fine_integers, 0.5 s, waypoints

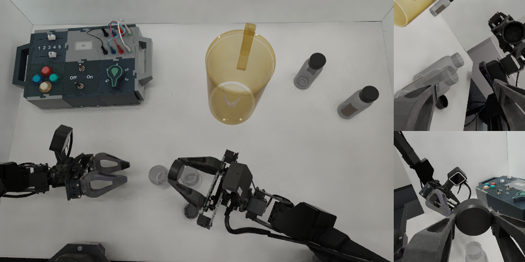R 237 59 254, 36 93 -6, 91 -37 -18, 39. L 245 192 173, 10 -98 -14, -56 -17 81, 67. Camera 165 -3 835, 26 5 -96, 2 -100 -4
23656,5894,25380,-15834,-8839,-13162,3883,24496,19236,17266,16841,-4375,5278,6679

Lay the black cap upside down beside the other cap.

23987,5125,25568,-15980,-6996,-13689,2829,23967,12277,24788,17260,2198,891,6714
